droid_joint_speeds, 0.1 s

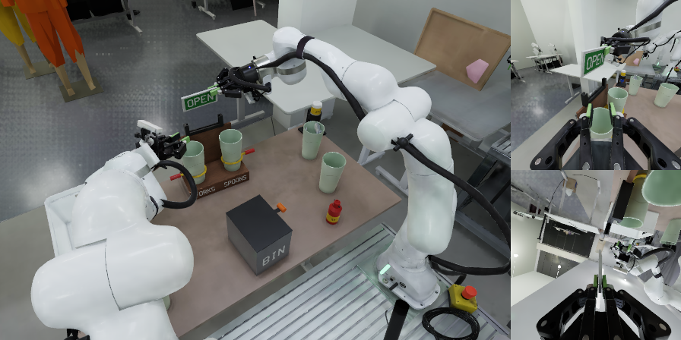R joints 27 24 -22 -82 91 104 62, 701 -53 392, 12 97 -19, -95 6 -29, 7. L joints 0 5 -13 -118 -104 128 124, 641 104 290, 43 -89 -16, -89 -44 7, 34. Camera -182 337 982, 59 -38 -72, -54 -84 1

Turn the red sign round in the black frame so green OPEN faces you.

[-0.11, 0.16, 0.08, 0.05, 0.12, -0.14, 0.60, 1.00, -0.06, 0.03, -0.03, -0.08, -0.43, 0.22, 0.41, 0.59]
